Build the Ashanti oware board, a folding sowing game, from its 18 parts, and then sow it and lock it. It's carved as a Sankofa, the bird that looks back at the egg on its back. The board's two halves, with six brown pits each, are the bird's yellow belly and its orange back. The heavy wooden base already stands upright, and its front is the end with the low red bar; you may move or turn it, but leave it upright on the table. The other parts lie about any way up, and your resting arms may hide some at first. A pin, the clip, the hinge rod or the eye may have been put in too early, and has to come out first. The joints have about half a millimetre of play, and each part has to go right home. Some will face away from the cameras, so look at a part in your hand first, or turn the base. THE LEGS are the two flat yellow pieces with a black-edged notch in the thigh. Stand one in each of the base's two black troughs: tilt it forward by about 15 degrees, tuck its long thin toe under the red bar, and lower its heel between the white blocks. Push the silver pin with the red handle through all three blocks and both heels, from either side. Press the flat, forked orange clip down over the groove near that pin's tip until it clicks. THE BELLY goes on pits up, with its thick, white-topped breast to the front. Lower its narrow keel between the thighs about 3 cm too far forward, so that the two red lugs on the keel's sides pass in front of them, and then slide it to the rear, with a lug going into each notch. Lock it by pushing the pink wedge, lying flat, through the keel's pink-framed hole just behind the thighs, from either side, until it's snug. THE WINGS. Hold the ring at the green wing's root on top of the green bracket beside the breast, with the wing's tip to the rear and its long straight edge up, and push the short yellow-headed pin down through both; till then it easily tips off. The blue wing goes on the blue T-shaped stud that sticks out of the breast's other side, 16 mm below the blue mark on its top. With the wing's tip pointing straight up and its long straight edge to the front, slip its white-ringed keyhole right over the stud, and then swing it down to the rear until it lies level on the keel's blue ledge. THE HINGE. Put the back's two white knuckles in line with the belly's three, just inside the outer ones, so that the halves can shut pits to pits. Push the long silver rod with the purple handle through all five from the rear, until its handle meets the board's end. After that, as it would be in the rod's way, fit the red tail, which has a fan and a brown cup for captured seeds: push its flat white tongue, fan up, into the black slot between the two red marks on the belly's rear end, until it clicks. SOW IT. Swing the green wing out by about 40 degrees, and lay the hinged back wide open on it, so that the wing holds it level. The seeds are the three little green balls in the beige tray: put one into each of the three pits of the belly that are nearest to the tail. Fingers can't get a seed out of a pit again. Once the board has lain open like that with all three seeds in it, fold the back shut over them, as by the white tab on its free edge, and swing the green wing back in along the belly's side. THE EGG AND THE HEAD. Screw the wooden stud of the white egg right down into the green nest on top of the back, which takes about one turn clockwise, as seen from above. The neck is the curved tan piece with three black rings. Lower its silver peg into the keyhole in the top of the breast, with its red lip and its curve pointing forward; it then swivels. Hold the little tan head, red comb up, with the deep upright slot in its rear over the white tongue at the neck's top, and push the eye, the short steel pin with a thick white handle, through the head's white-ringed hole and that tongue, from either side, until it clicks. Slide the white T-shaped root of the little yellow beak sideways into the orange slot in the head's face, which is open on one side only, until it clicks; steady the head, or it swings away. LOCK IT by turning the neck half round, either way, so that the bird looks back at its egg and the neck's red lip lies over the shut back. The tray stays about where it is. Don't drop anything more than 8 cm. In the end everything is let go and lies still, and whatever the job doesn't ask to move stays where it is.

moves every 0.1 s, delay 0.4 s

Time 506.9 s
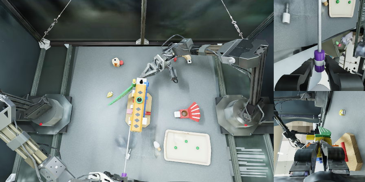C571 R504679328423512437508599510000 L488677220568573490572431492017

L498505504
L497506504
L498505505
L498502506
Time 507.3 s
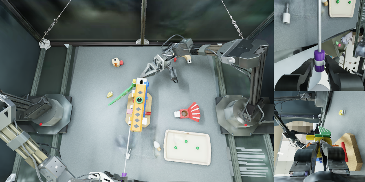C571 R504679328423512437508599510000 L488678220568572490572431492017

L498501506
L498499506
L499499507
L500499508
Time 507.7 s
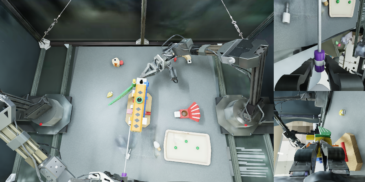C571 R504679328423512437508599510000 L488678220568572490572431493017

L499499508
L499499508
L500499508
L500499508
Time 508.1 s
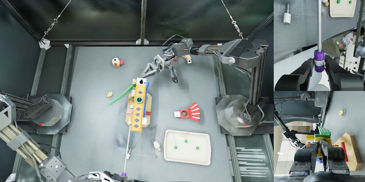C571 R504679328423512437508599510000 L488678221568573490572431492017

L500499508
L500499507
L501500507
L502501506
L502501506
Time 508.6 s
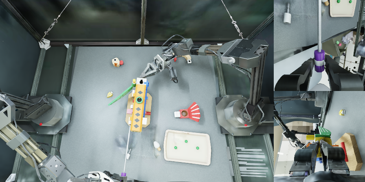C571 R504680329423512437508599510000 L488678221568573489572431492017

L501502505
L502501504
L502501504
L502501504
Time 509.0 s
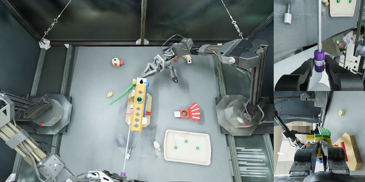C571 R504680329423513438508599510000 L487677221568573489572432491017

L502501504
L502501504
L502501504
L502501504
L502501504
L502501504
L502501504
L503499499
L504498495501499501490
L504497496
L503497496
L503498497
L504499499
L504499500
L505499501
L504500500
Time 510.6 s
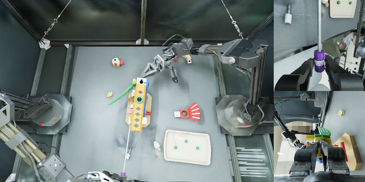C571 R504680329423513438508599510000 L487676221567574490573433493017

L504502500
L503503501
L503504501
L502505501
L502506501
L502507500
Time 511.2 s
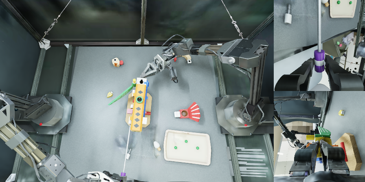C571 R504680329423513438508599510000 L488676221567574490573432492017

L501508501
L501507501
L501506501
L501504500
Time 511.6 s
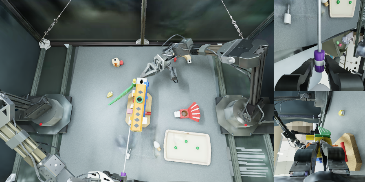C571 R504680329423513438508599510000 L488677221567573490573432492017

L500504501
L500503501
L500501500
L500501501
L501499501
L501497500
L501496500
